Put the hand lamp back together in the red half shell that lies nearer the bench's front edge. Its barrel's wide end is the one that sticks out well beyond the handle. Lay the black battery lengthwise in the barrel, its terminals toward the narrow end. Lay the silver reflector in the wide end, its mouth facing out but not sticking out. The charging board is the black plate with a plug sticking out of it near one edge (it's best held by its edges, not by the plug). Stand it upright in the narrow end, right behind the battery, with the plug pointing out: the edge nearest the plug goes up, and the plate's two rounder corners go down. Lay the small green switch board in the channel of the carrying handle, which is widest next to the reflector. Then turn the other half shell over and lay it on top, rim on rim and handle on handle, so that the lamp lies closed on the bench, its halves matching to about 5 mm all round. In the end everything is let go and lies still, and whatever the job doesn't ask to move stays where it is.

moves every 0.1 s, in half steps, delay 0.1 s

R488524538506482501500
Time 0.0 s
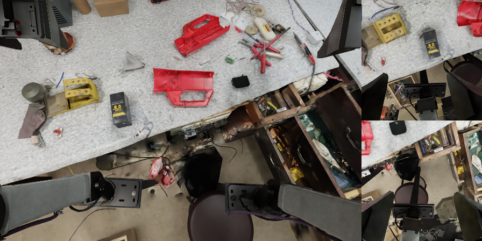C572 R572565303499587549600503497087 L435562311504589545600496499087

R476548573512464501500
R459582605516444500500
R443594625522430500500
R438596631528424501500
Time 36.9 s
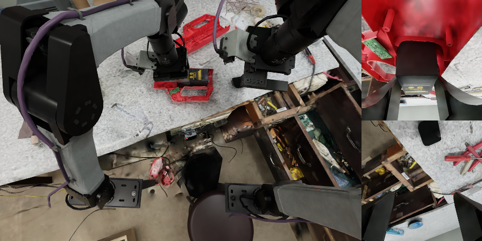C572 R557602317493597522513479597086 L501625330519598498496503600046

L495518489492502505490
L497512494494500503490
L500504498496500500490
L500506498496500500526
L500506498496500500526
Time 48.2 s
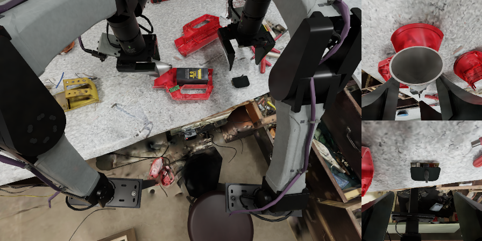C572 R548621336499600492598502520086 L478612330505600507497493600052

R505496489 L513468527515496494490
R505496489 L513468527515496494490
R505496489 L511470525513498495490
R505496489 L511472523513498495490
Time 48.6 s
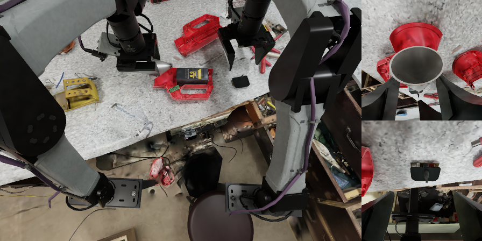C572 R548621336499600492598502520086 L478612331505600507497493600052

R505496489 L511472523513498495490
R505496491 L512474521511498495490
R505494493 L512474521511498495490
R503494494 L512474521511498495490
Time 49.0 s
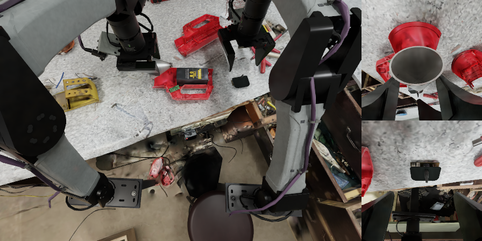C572 R549622335499600492598502519086 L478611331505600508496492600052

R503492494 L510476519511498495490
R503492494 L510478517511498495490
R504492496 L510480515510498495490
R504492496 L510480515510498495490
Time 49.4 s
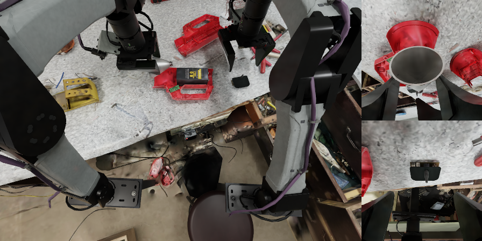C572 R549622335499600491598502519086 L478611332505599509496491600052

R504492496 L510480515510498495490
R504492496 L510480515510498495490
R504492496 L510480515510500495490
R504492496 L508482515510500497490
R504492496 L507482513510500497490
R504492496 L507484513510500497490
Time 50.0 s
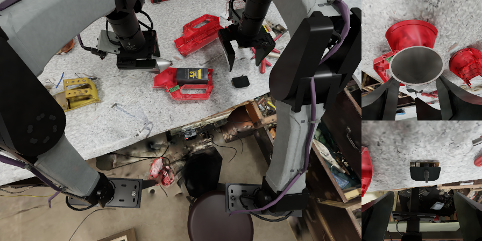C572 R549622335499600491598502519086 L478610332506599509496491599052

R504492496 L507484513510500497490
R504492496 L507484513510500497490
R504492496 L507484513510500497490
R504492496 L507484513510500497490
R502492496 L507484511508500497490
R502492496 L505484510508500497490
R502492496 L505486508506500497490
R502492496 L504488504
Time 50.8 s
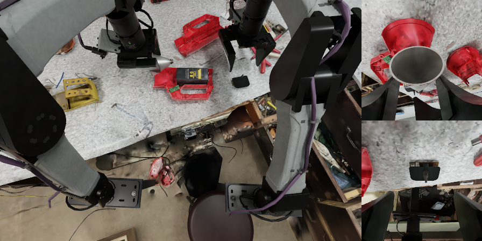C572 R549622335499600491598502518086 L479610333506599511495489599052

R502492496 L504488504
R500492496 L504488504
R502492496 L504488504
R502492496 L504488504
R502492496 L504488504
R502492496 L504488504
R502492496 L504488504
R500494496 L502488502
R500494498 L502490502
L502492500
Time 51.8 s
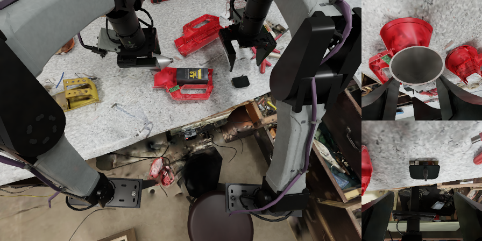C572 R549621335499600491598502518086 L479609334506599512495488599052

L502496500
L502496500
L502496500
L506506497498502498490
L508516497494504499490
L511534495488506501490
L511552493480508504490
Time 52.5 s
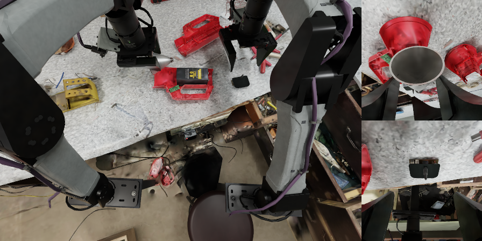C572 R549621334500600491598502518086 L479609334507599513495488599052

L509570489475508507490
L504586481471506507490
L497578474471506507490
L497566474475506507490
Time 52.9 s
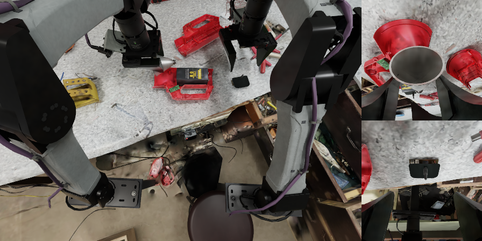C572 R549621334500600491598502518086 L480614335505600508496492600052

L497554474478506504490
L497546476480506504490
L495540476482506504490
L495538476483506506490
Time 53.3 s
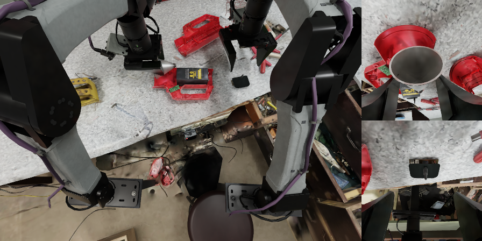C572 R549621334500600491598502518086 L480617335504600505496495600052

L495538476483506506490
L495538476482504504490
L495536476482504504490
L495536476482504504490
L495536476482504504490
L495536476482504504490
L495536476482504504490
L494530479484504504490
L496520482490504503490
L496508486494504501490
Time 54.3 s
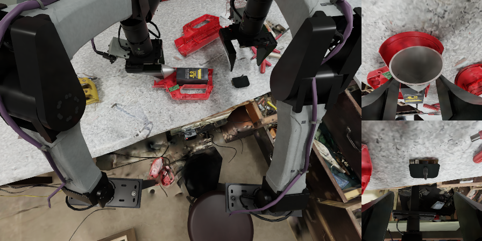C572 R549621334500600491598502518086 L480621334503600500497500600052

L497504488
L497504488
L497502488
L497504488
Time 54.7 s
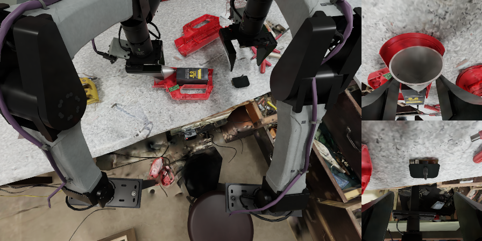C572 R549621334500600491598502518086 L480622334503600500498500600052

L497504488
L497504488
L497502490
L497502490
L497504490
L497504490
L501506488
L505510487
L508516485494502501490
L510522483492502501490
L508528483490502503490
L506532481488502503490
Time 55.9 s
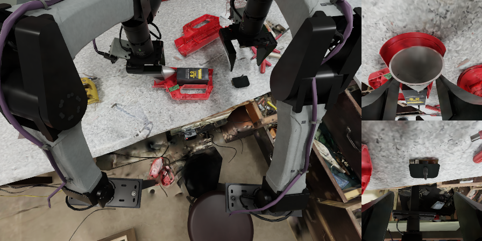C572 R549621334500600491598502518086 L481622333502600499499501600052

L504528483490502501490
L502524486490500501490
L503520488492500501490
L503516492494502501490
L503516492494502501526
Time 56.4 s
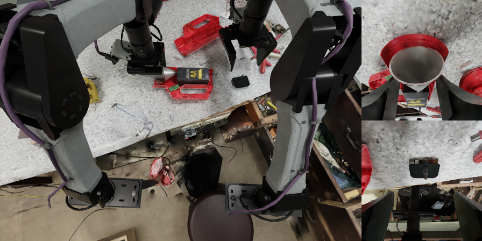C572 R549621334500600491598502518086 L481623333502600498499502600052

L503516492494502501526
L501516492494500501524
L501510492
L501504494
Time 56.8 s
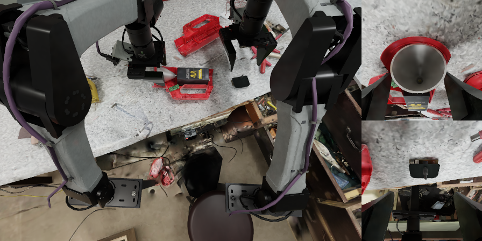C572 R549621334500600491598502518086 L481625333501600496499504600077

L501504494
L501504494
R500510504509526493500 L502484498504500498500
R501518510519554486500 L502464500510500495500
R501516508530584483500 L504442504517500492500
R502502514544602481500 L505418508523500491500
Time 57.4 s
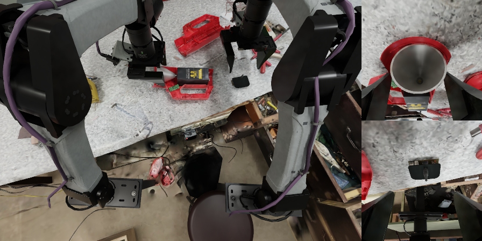C572 R549623333503600491600498505086 L481625333502600497499503600077

R500486520555610484500 L505392510531500489506
R501478528559612488500 L507378509537500486506
R501482530559612492500 L505398506531500489508
R501488528560612495500 L504424502523500489500
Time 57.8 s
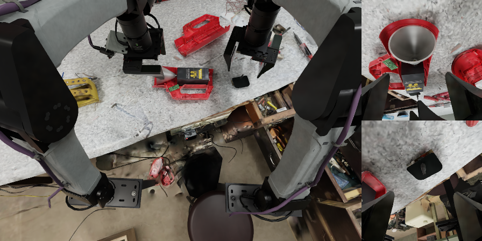C572 R549621330511599506589493456086 L481612334506599509499491600083

R501488524561610501500 L504468500510500495500
R499484526563608503500 L504498498500500500500
R499478526561602507500
R501478526559596510500
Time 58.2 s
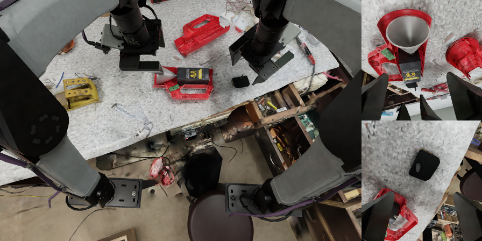C572 R550620329521596520555505416086 L482608334507599513499487599086

R500496522543570507500
R502512518528546503500
R504536518510524499500
R505552510498510498500
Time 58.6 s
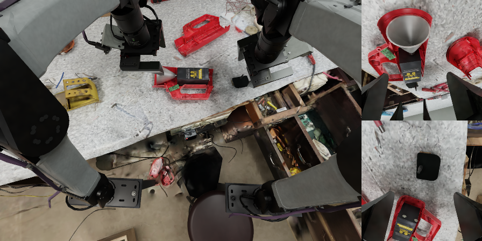C572 R550619329526593526524520405086 L482608334507599513500487599086

R503542512498504496500
R505538513
R501512512502502500500
R497490510506500503500
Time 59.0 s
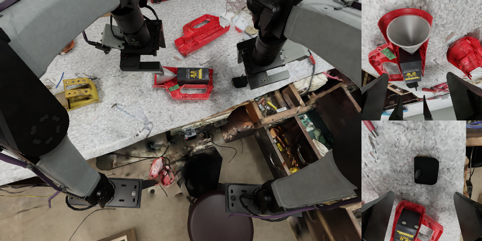C572 R550622329527593524522518404086 L482608334507599513500487599086

R495490513506500503500
R496490515506498503500
R495490513506498503500
R495492511506498503500
R495494509506498503500
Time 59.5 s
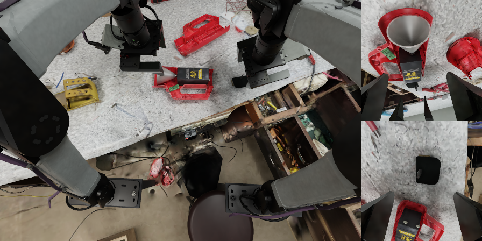C572 R550621329527593524522519404086 L482608334507599513499487599086

R493494509504498504500
R493494509504498504500
R493494509506498503500
R495494509504498504500
R495494509504498504500
R495494509506498503500
R493494509506498503500
R493494509504498504500
R493494509504498504500
R497506510502498502500
R499520512498500500500
R502542514492500501489
R504564516484502500489
R505578511480502498488
R509574505480502500494
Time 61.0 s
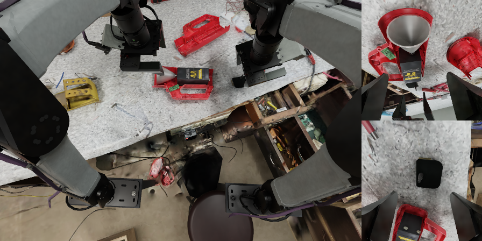C572 R550626331528594520522514403075 L482608334507599513499487599086

R510558501484502500500
R510544501488502499500
R506532501492502501500
R504526500494500501500
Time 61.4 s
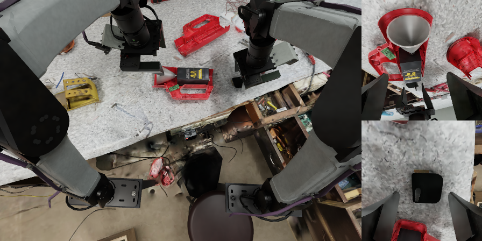C572 R551633331529595513521507402071 L482608334507599513499487599086

R506522497494502501500
R505520493494502499500
R506520495494502499500
R506520495494502499500
R504520496494500501500
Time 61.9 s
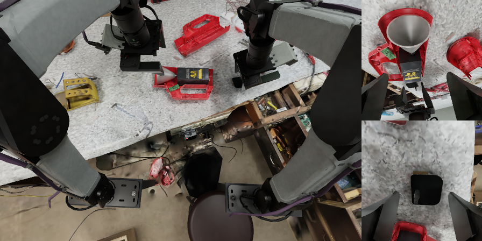C572 R551634331529595512520506402071 L482608334507599513499487599086

R504520498
R504520498
R504520498
R504518498
R504518498
R504520498
R504520498
R504520498
R504520498
R504520498
R504516498
R502508500
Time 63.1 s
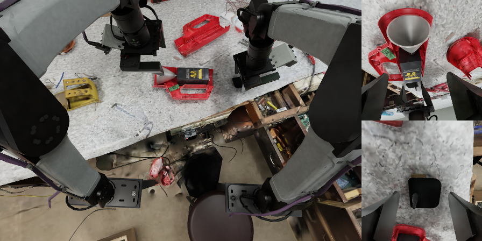C572 R552636330529595510520504402071 L482608334507599513499487599086

hold
hold
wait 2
R498502502500500500460
R498502502500500500460
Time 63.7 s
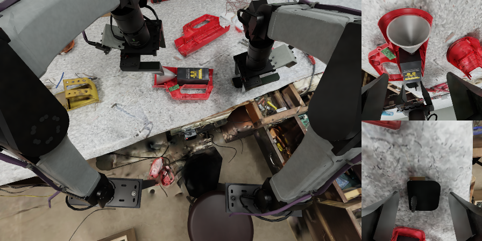C572 R552636330529595509519503402056 L482608334507599513499487599086

R498502502500500500460
R498500500500500500460
R498500500500500500460
R498500500500500500460
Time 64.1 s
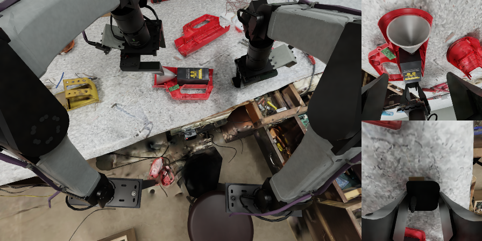C572 R552636330529595509519503402042 L482608334507599513499487599086

R495476507508498501490 L515486506511526487500
R493450513517496504490 L530470515519552474500
R476424517520484518490 L539454526535582466500
R458396521523474530490 L542442536550600460500
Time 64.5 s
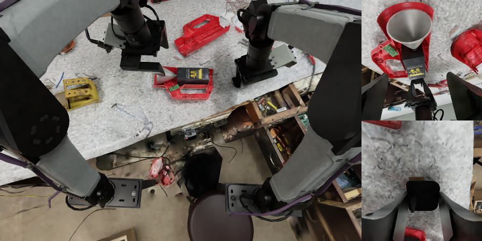C572 R551635330527596510521505402042 L485607333516598512515485598086

R439378531528450553490 L537428548564606461500
R425372536528430569490 L538416554576608462500
R421394533527418578490 L538430554579606465500
R419414529527410582490 L538448552579604469500
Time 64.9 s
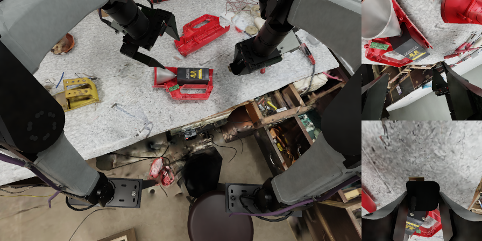C572 R545621336502597524536522409042 L489602338538590519548463580086

R416420525535408581490 L533454547584600473500
R418424525543408580490 L531458547588598474500
R423416531560412574490 L529460543592594476500
R426402540576414572490 L527464541594590478500
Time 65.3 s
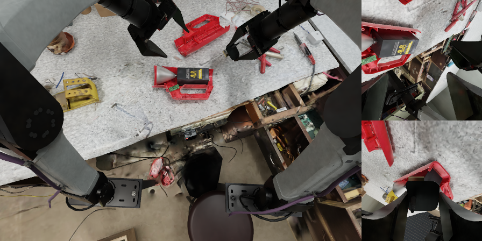C572 R537610342457585530554551433042 L494596342559577524568436535086

R430396540584420571490 L526462535598586479500
R436396543590426571490 L523462530601584481500
R445410534585436563490 L521452528607580480500
R455420527580444556490 L521440524613578482500
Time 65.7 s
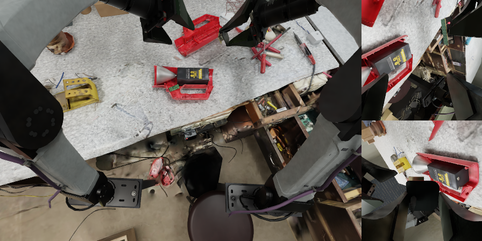C572 R528599347424556532550583473042 L499590345575561524566427480086

R466440518559460540490 L519438524617574481500
R475458511541474528490 L521434524621570481500
R480470504526484517490 L520434520623566481500
R482478502517490512490 L522428518624564478500
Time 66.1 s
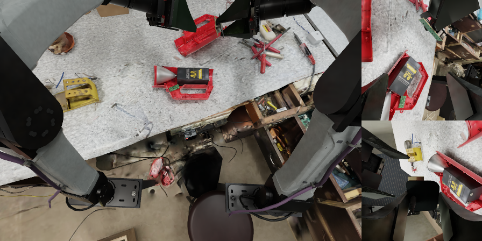C572 R524594349411536528538593499042 L503587347587546520546443432086

R490488499509494507490 L524430514620560479500
R498494496502498504490 L527432511614556479500
R500494496 L536450512591546482500
R495494494 L544466515567536485500
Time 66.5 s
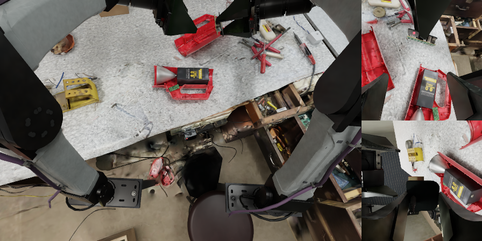C572 R524593350411535528537593501042 L506582348594531514521478405086

R494494497 L540480512543526487500
R494494497 L535492510527518491500
R496494496 L515498506516508496500
R496494496 L500496502510502499500
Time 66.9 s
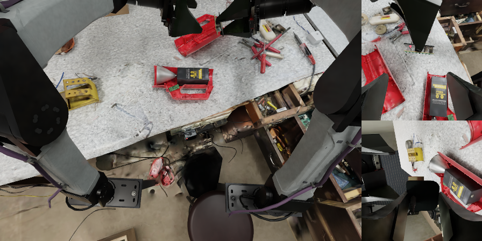C572 R524593350411535528537593501042 L511581348596527509512491401086

R496494496 L498494502510502499500
R496494496 L498494504510502499500
R494494497 L498494502510502499500
R494494497 L498492504512502499500
R496494496 L498492504512502499500
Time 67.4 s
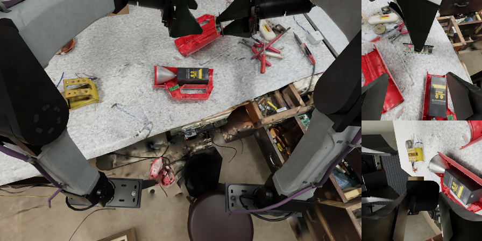C572 R524593350411535528537593501042 L511582348596527508511491401086

R495494494 L498492504512502499500
R493494495 L498492504512502499500
R496494496 L498492504510500499500
R496494496 L498492504510500499500
R495494494 L498492504510500499500
R494494497 L498492504510502497500
R494494497 L498492504510502497500
R496494496 L498492504510502497500
R495494494 L511494505512502499500
R493494495 L523494506512504501500
R496494496 L545496507515506504500
R495494494 L563496509519508508500
R495494494 L566506511515508506500
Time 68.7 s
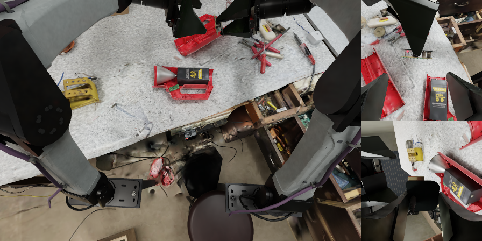C572 R524593350411535528537593501042 L515581348596528507509494401086

R496494496 L555522510509508507500
R494494497 L538528512503506506500
R494494497 L528524513
R496494496 L517516510
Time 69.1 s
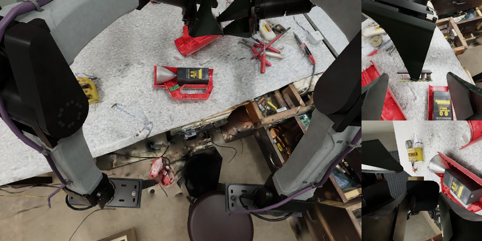C572 R524593350411535528537593501042 L524582348595530503504496400086

R495494494 L513508509
R495494494 L509504509506502499500
R494494497 L505504511
R494494497 L505506510
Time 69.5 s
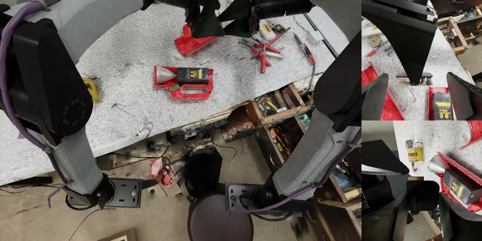C572 R524593350411535528537593501042 L525583348595531502504496400086

R495494494 L505506510
R495494494 L503506510
R495494494 L503506510
R495494494 L503506510
R496494496 L503504510
R493494495 L503504510
R493494495 L503504508
R495494494 L503502506
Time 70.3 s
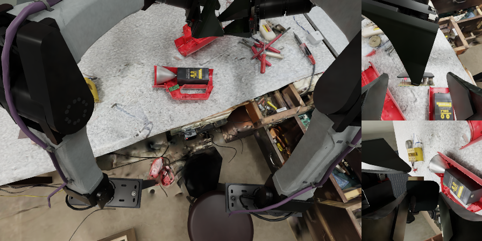C572 R524593350411535528537593501042 L525583348595531502504496400086

R495494494 L503500506
R495494494 L503500506
R495494494 L503500506
R495494494 L503500506
R495494494 L503502506
R495494494 L503502506
R496496496 L503500506
R498496498 L503498506
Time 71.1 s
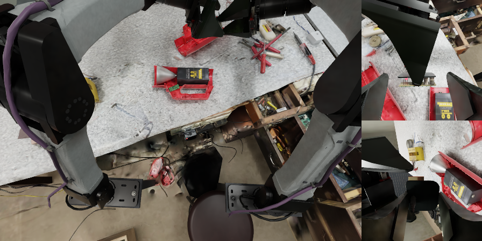C572 R524593349410534528536593501042 L526584348595531502504496400086

R498496500 L502498504
R498496500 L502498504
L502498504
L502498504
L502498504
L502504502500502500500
L500510498498502498500
L500510496
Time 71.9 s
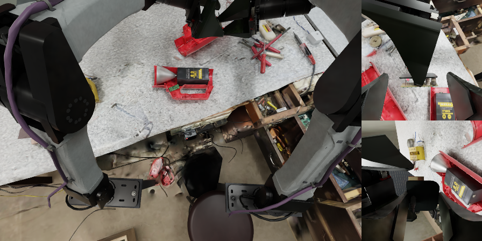C572 R524593349410534528535594501042 L526584349595531502503497400086

R502496502 L499508494
R500496502 L499506494
R500496502 L499504494498500500500
R500496500 L499502494
R500496502 L499502494
R500496502 L499504494
R500496502 L499502494
R500496502 L499502494
R500496502 L499504494
R500496502 L499502494
R500496502 L499502494
R500496502 L499502494
R500496502 L499504494
R500496502 L499502494
R500496500 L499504494
R500496500 L499504494
R500496500 L499502494498500500460
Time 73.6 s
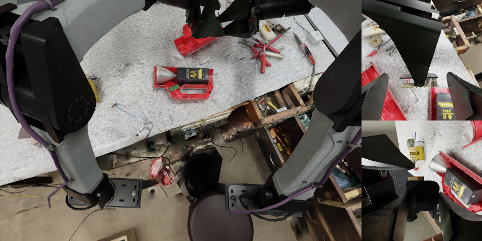C572 R524593349410534528535594501042 L526584349595531502503497400086

R500496500 L499504494498500500460
R500496500 L499502494498500500460
R500496498 L500502498498500500460
R500496498 L500502498498500500460
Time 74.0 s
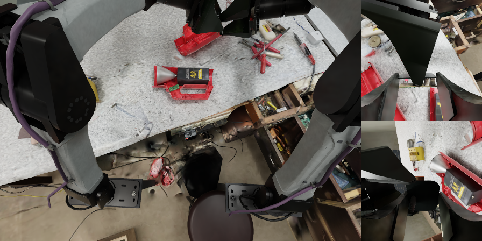C572 R524593350410533528535594502042 L526584349595531502503496400054

R500496498 L500502498498500500460
R500496498
R500496498
R500496498
R500496498
R500496498
hold
R500496498
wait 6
R500496500500500500529
R500496500500500500529
R500496500500500500527
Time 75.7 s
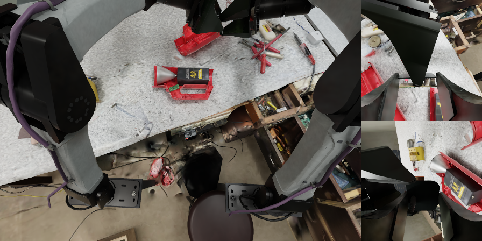C572 R524593349410533528535594502056 L526584349595531502503496400054

hold
hold
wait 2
R510502497498500500500
R517508492492498501500
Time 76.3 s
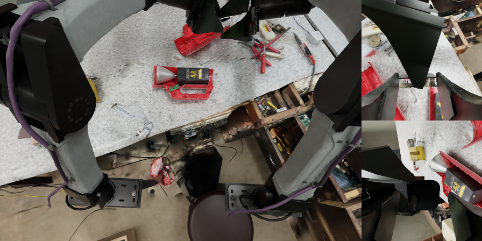C572 R524593349410533528535594501070 L526584349595531502503496400054

R530500483492496501500
R544496477492496501500
R564500475490498503500 L490530485508494519490
R576504474486500504500 L481560472516486536490
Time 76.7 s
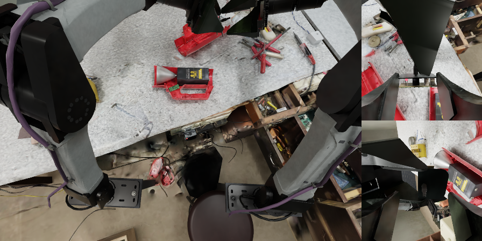C572 R528587347410533527536593504070 L526585348595532502503496400054

R596494479490510503508 L481592440520492556490
R611486484496520502508 L485590417527500563490
R620490491498528502512 L492576430524508554490
R622486497500530500508 L495580450514510541490
